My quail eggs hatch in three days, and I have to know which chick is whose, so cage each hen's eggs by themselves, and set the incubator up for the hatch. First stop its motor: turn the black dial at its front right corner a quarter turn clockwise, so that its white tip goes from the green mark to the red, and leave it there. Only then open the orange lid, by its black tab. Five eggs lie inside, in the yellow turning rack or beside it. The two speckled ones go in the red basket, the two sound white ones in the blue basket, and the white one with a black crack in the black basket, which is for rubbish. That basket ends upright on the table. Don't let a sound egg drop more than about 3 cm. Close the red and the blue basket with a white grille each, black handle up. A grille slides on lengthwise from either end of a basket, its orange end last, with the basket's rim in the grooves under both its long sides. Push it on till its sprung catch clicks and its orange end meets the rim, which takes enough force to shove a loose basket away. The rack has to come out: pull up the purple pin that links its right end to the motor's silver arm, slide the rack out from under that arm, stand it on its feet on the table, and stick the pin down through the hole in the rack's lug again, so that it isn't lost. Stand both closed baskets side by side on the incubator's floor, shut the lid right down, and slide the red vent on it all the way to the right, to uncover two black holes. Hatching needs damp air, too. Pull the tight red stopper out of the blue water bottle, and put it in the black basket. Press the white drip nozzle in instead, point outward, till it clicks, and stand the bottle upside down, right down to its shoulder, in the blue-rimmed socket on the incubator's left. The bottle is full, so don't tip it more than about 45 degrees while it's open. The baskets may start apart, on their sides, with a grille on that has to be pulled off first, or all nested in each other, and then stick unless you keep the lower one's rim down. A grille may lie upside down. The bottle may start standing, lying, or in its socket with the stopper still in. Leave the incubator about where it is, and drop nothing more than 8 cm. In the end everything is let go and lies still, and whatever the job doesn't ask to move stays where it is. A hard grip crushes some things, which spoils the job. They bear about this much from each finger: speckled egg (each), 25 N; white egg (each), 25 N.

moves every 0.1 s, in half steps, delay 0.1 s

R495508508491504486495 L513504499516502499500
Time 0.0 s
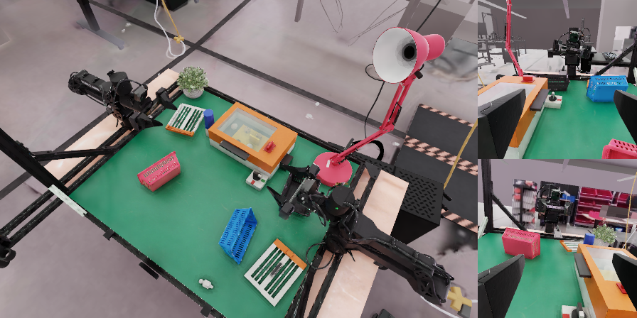C556 R526677356421502562561487578079 L437678411590497456456497410078

R490518518486506474495 L526510496531504500500
R490520521482510469491 L529510493537506498494
R490522521482510469494 L529512493538506497494
R490522521481510467491 L530512495538506497493
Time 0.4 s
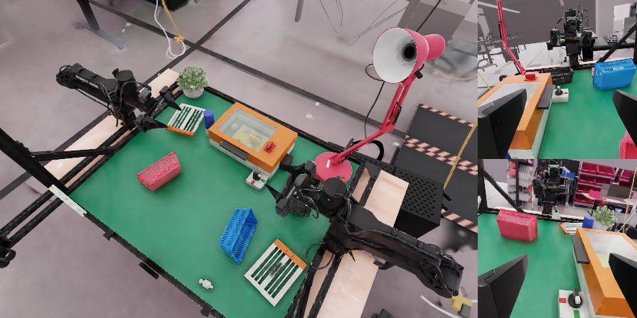C556 R524679359426521564562484577072 L442681411589506455454514412075

R489522524481510467494 L532512494538506497500
R488522519481508467491 L532512494537504498494
R490524521481508467494 L532512494538504497500
R490526521481508467491 L531514497539504499495
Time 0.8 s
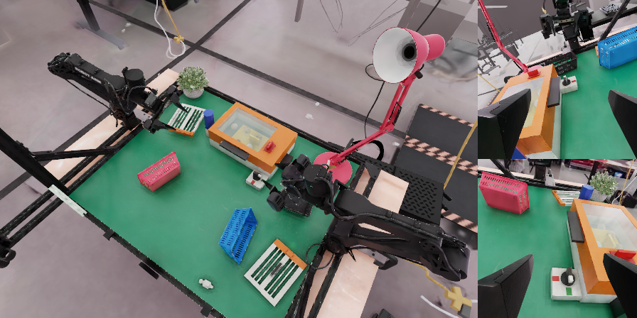C556 R522684363438545564563479575062 L448683411587517454452537421068

R490528521481510467494 L531516497539506499500
R491532520481510467492 L530518495537506498495
R491532520482510469494 L530522495538504500500
R491534520482510469491 L533520496538504497494
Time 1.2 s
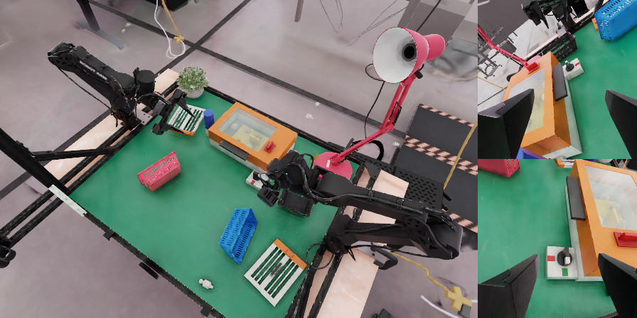C556 R520690367456567560562474574052 L454687411586529457449557436062

R491534520481510467494 L533522496538504497500
R491538520481508467492 L531526497538504497495
R491538520481508467494 L530526495539506499500
R491542520481510467491 L531528497539504499495
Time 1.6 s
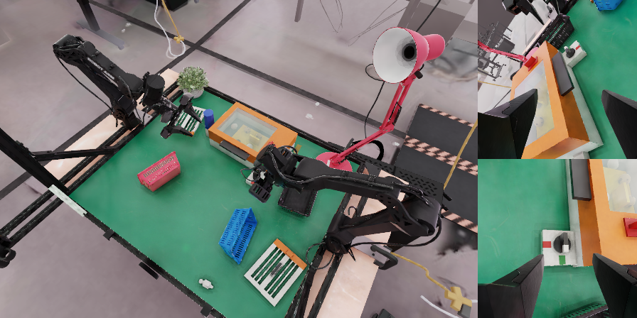C556 R519697371477582552560469574042 L460692411585538463448572455056

R491542520482510469494 L531528497538504497500
R491542520482510469491 L531534497538504497494
R491540520481508467494 L532532498538504497500
R496524512490506480500 L518520498523504499500
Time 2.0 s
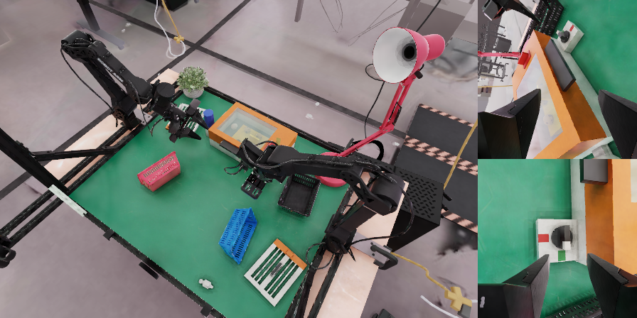C556 R517705375500591542557465575032 L466697412584546472448582478050

R496522509490504485494 L515516498519502500500
R496524509488506481494 L518518498522502500500
R495524510489506479500 L519518497523504499500
R497516507494504487500 L512512500516502499500
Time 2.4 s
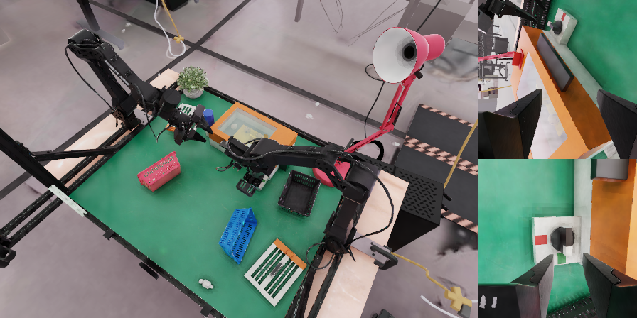C556 R516710377514593535555463575025 L470701412584549478448585492048

R497506502 L509512499512500500493
L510510496512502500493
L511508498512502500500
L509508499509502499500
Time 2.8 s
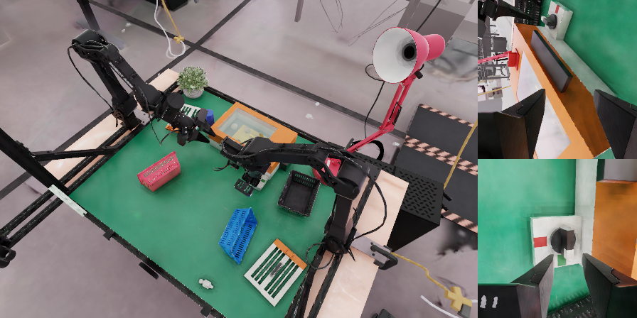C556 R515711378518593533554463575025 L472703412584551481448585499042

L506508498509500499500
L506508498509500499500
L507508500510502501500
L506506501507502500500
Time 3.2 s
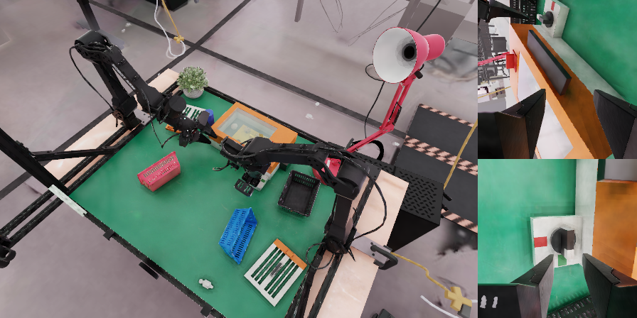C556 R515711378518593533554463575025 L474704411584552484449586506042

hold
hold
hold
hold
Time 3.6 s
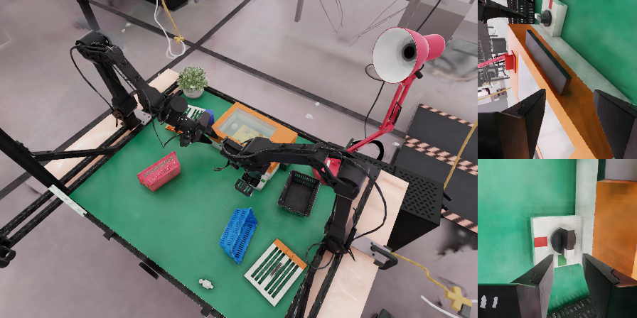C556 R515711378518593533554463575025 L474704412584552484449585508042

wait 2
R500512507
R499520513
R500522514503498501500
R501518509
R502516506
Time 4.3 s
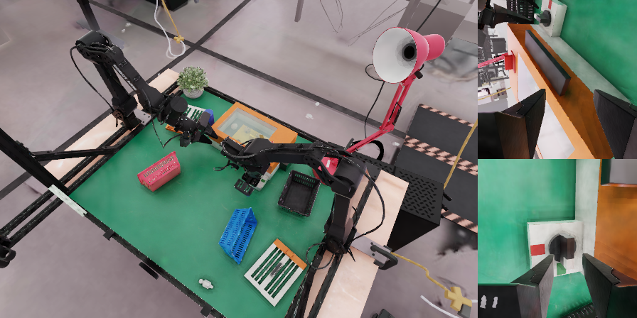C556 R515714380517592534555462575025 L474704412584552484449585508042

R502512506
R500510504
R502510503
R502512503
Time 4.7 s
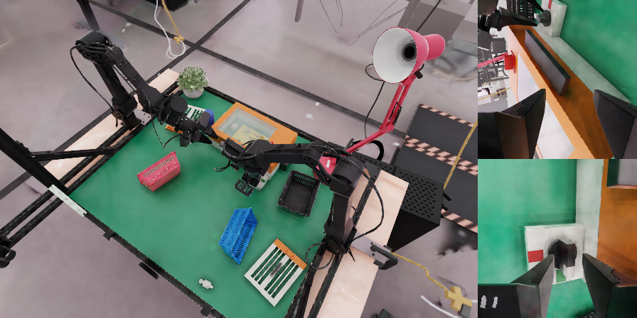C556 R515717381517592535554462575025 L474704412584552484449585508042

R502510503
R501508502
R500504500500500500483
R502504499500500500484
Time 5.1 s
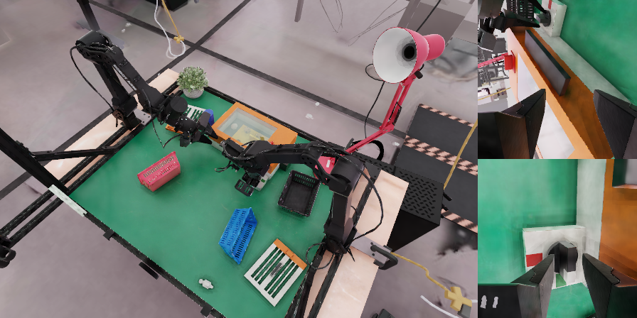C556 R515718382517592535554462575021 L474704412584552484449585509042

R502502499500500500491
hold
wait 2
R500502500502536515504
R502502499507570529500
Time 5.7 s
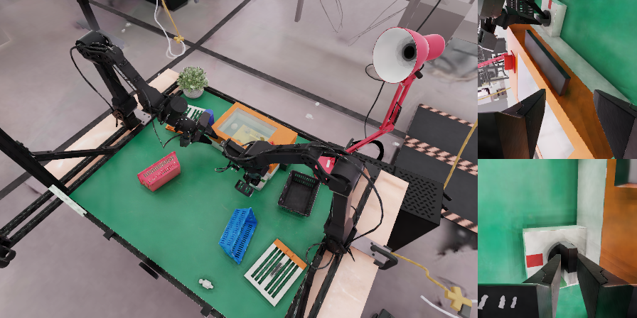C556 R515718382517592535554462575013 L474704412584552484449585509042

R500500500509590537500
R502502499506588536500
R500500500506586536500
R501500502509588537500
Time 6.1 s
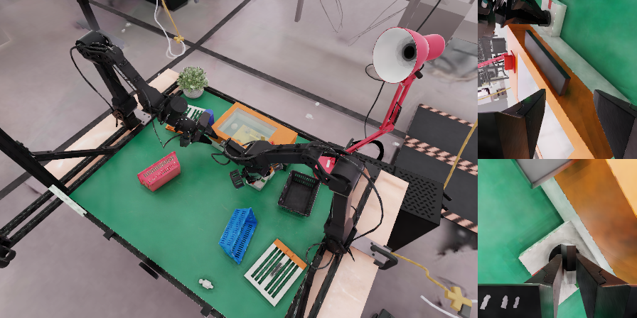C556 R516718381515594531594477525011 L474704412584552484449585509042

R500502500509588537500
R500500500509588537500
R500500500507586538500
R500502500507586538500
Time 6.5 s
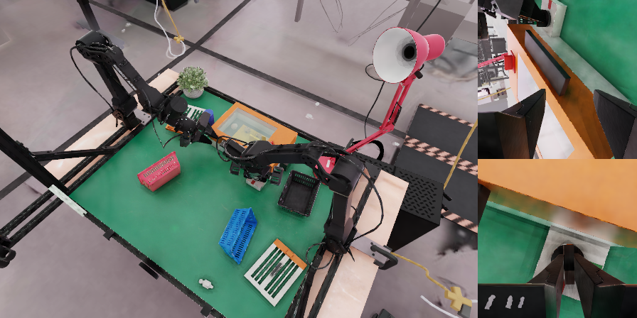C556 R516719380511595530593501464009 L474704412584552484449585509042

R500500500504552521500
R500500500502518506500
R500500500500500500514
R500500500500500500512
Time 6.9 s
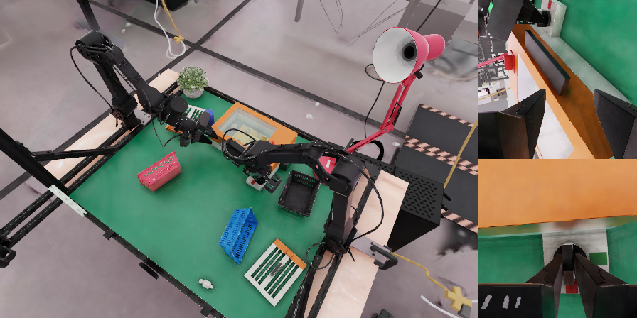C556 R516719380509595530577512437012 L474704412584552484449585509042

R501500502500500500508
hold
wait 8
R498476489 L522504493500500496500
R496454479 L542508488499500491500
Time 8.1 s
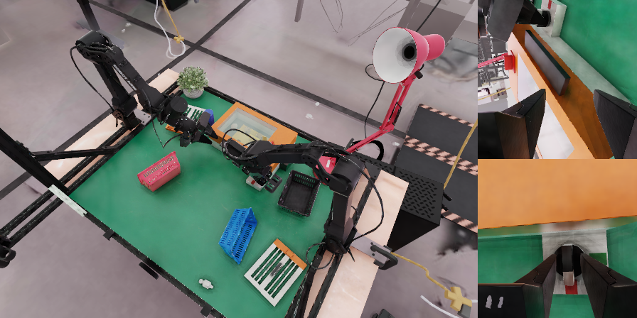C556 R516719380509595530577513437022 L474704412584552484449585509042

R503440467 L540510489498500494500
R515442460 L529512493
R513460473 L517510496
R513470475 L518508495
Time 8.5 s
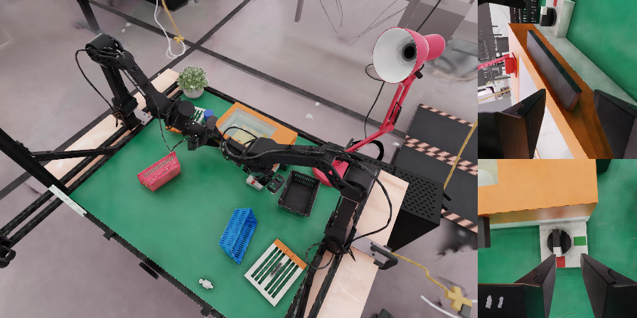C556 R517708374509595530577512437022 L482707410586549484451587508042

R516470473 L523512495
R512478478 L514508496500500500484
R505494492 L504502500500500500484
L500500500500500500490
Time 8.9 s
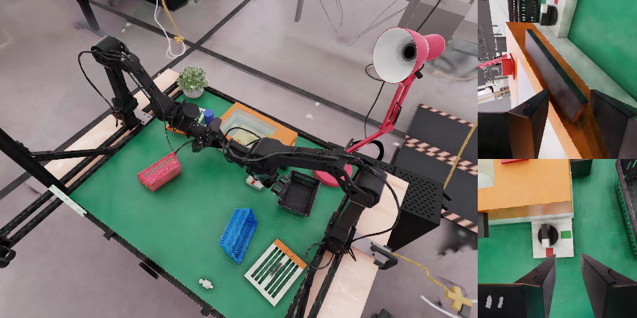C556 R519703369509595530577512438022 L485709409586549484451587507032

hold
hold
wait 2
L502486503493500500500
L503470505485500498500
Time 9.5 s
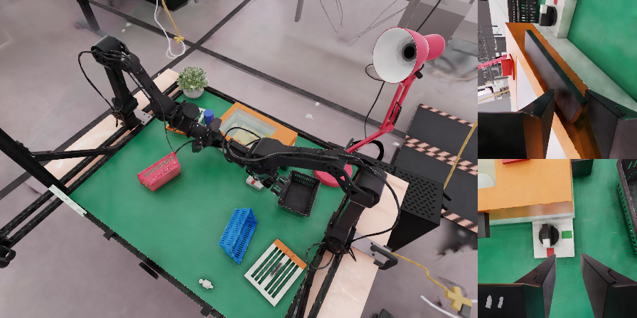C556 R519703369509595530577513438022 L485709409586549484451587507026

L506456510477500498500
L509450514473498498500
L513438517468498499494
L517430523464496499494
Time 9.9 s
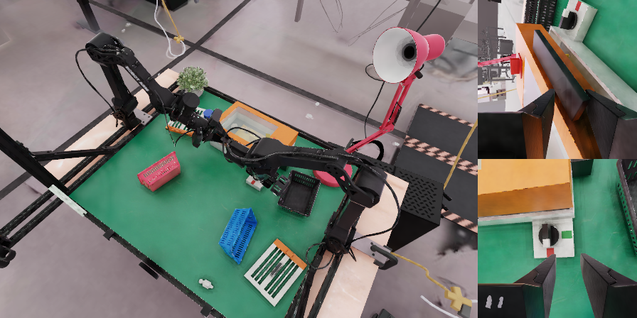C556 R519703369509595530577513438022 L486703410586547478451587496026

L512450516476496499495
L513458517476496499500
L519446526470494498500
L516456521477496498500
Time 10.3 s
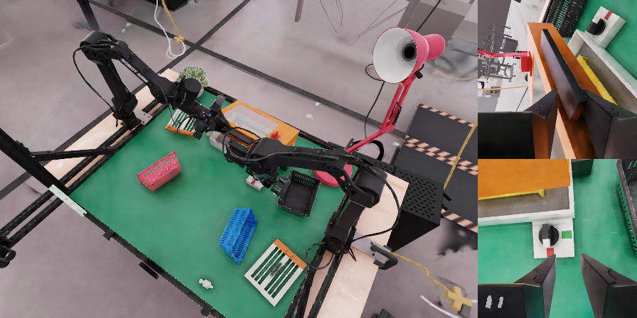C556 R519703369509595530577513438022 L489692414587541471452584475021

L518456524476494499494
L523450533469492500495
L520458528476492499500
L521464529477490501500
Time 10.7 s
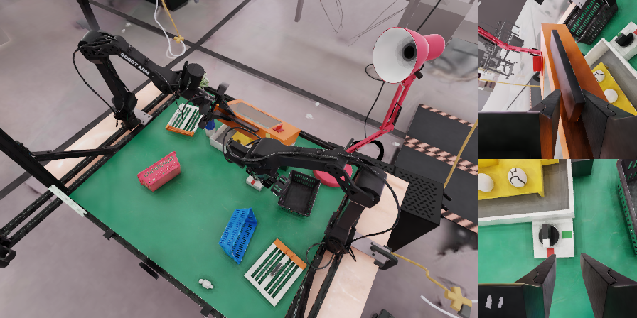C556 R519703369509595530577513438022 L493683419588535469454577456016

L526460538472488501500
L522464531477492501500
L523472533477492505494
L528466541474490507494
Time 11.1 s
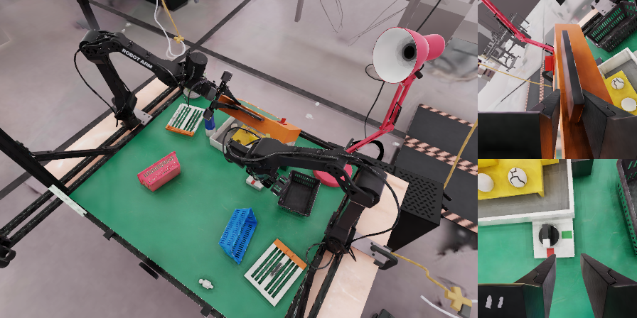C556 R519703369509595530577513438022 L497677425590531470457568441015

L523474535479492504500
L523478533479496511500
L530476543474500519500
L538470556468502520500
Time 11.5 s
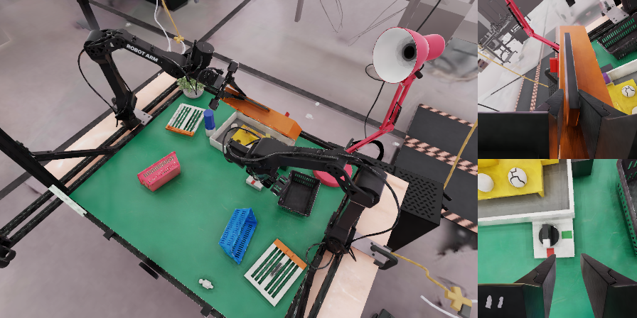C556 R519703369509595530577513437022 L502673430590531470457558431011

L538476556468502520500
L539482554469502522500
L540484555469500522500
L539492558467500523500
